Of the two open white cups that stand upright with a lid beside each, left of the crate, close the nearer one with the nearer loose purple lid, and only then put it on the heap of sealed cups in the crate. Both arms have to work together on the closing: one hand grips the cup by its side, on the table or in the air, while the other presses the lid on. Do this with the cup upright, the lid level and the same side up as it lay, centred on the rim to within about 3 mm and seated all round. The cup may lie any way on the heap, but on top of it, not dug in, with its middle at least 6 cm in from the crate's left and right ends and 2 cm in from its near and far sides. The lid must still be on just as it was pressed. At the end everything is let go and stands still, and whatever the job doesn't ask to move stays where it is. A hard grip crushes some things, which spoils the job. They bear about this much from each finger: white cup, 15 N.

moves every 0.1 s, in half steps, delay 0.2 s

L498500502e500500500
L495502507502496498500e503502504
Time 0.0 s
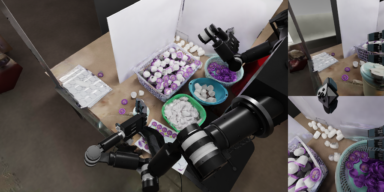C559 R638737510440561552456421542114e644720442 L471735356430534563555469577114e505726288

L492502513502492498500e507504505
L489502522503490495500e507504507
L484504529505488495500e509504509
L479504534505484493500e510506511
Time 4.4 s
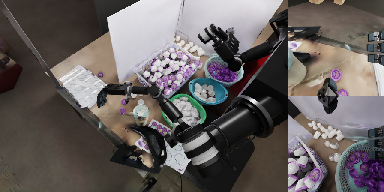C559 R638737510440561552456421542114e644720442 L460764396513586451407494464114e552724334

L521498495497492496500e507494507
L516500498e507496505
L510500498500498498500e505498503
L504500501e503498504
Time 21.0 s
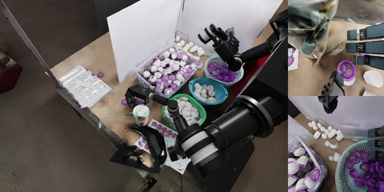C559 R638737510440561552456421542114e644720442 L492783407497591458400496498033e557732312

L501500506
L501500506
L501500504
L501502504
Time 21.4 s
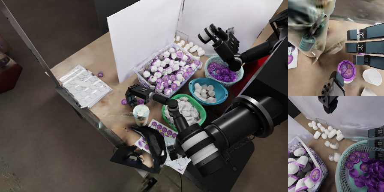C559 R638737510440561552456421542114e644720442 L493783408497591458400496498033e557732313

L501502504
L501502504
L501502504
L501502504
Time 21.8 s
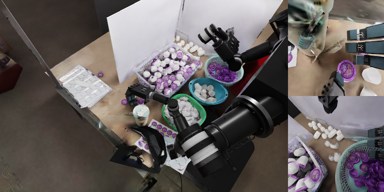C559 R638737510440561552456421542114e644720442 L493784409497591458400496498033e556731314

L501502504
L501502504
L501502504
L501502504
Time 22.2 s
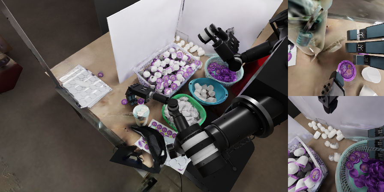C559 R638737510440561552456421542114e644720442 L493784410497591458400496498033e556731315

hold
hold
hold
hold
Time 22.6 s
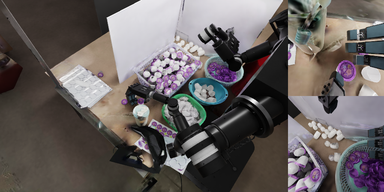C559 R638737510440561552456421542114e644720442 L493784410497591458400496498033e556731315

L500502500
L500504500
L500506500
L500506500
L500504500
L500502502
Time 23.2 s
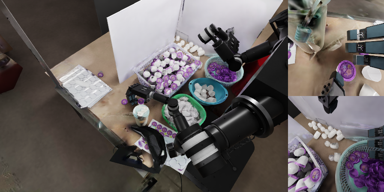C559 R638737510440561552456421542114e644720442 L493785410497591458400496498033e556731316

hold
hold
L502500500500502500526
L500500500500502500526
